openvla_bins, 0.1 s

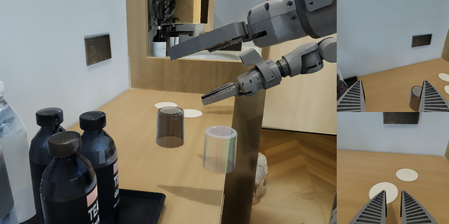R 126 -42 949, -90 38 20, 7 -33 94, 31. L 47 -110 502, -77 18 62, 57 -26 78, 119. Camera 316, 0 -94 -33

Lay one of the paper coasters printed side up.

121 131 130 128 128 128 68 128 128 128 128 128 128 253
